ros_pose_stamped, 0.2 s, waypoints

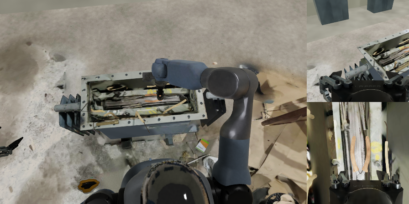R 512 -53 617, 1 0 -100, 100 -9 1, 69. L 300 569 909, 70 -39 -60, -49 -87 0, 103. Camera 85 34 1658, 34 -4 -94, -12 -99 0
right_pose: {position: {x: 0.5118, y: -0.0526, z: 0.6165}, orientation: {x: 0.740, y: 0.673, z: 0.004, w: 0.004}}
right_gripper: {position: 0.0691}
left_pose: {position: {x: 0.3004, y: 0.5689, z: 0.9087}, orientation: {x: 0.866, y: -0.227, z: 0.431, w: 0.112}}
left_gripper: {position: 0.1034}

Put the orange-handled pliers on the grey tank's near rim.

right_pose: {position: {x: 0.5099, y: -0.0540, z: 0.5945}, orientation: {x: 0.734, y: 0.679, z: -0.002, w: 0.000}}
right_gripper: {position: 0.0640}
